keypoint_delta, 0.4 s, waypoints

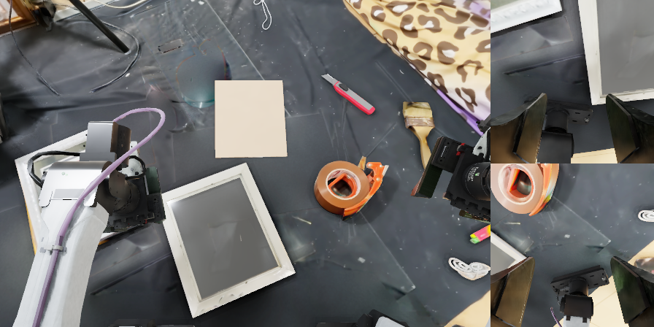R 353 572 182, 6 93 35, 92 9 -39, 87. L -208 649 162, -3 98 19, 98 -1 21, 66. Camera 827, 0 91 40, 100 0 0

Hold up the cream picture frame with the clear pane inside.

R528526485529500510490506466 L525570494495505475516504459
